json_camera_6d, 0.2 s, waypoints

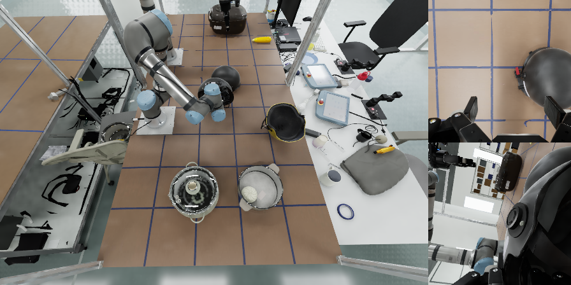R -27 -374 1102, -17 -75 64, 29 58 76, 24. L 97 -817 1208, 18 50 85, 2 86 -51, 87. Camera 993, -1 -49 -87
{"right": {"position": [-0.027, -0.374, 1.102], "rotation": [0.941, -0.317, -0.123, 0.294, 0.577, 0.762], "gripper": 0.024}, "left": {"position": [0.097, -0.817, 1.208], "rotation": [0.984, -0.105, -0.144, 0.018, 0.862, -0.506], "gripper": 0.087}}

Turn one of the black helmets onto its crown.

{"right": {"position": [-0.029, -0.380, 1.102], "rotation": [0.941, -0.327, -0.082, 0.291, 0.664, 0.689], "gripper": 0.001}, "left": {"position": [0.097, -0.817, 1.208], "rotation": [0.984, -0.105, -0.144, 0.018, 0.862, -0.506], "gripper": 0.087}}
